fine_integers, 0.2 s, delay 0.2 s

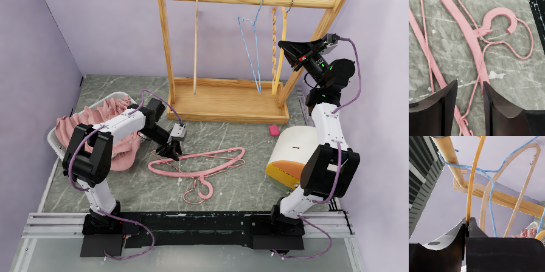R 449 -260 475, 74 60 30, 39 -3 -92, 5. L 243 71 109, -29 -78 -56, -96 25 14, 32. Camera -186 10 966, 52 -4 -86, 0 -100 4
44863,-25960,47465,-12691,4076,-9957,539,24299,7087,10857,14202,-17134,5948,3235

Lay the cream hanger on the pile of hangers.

42001,-25508,50411,-12769,4021,-10020,0,26849,6348,17425,15791,-12854,7659,3226
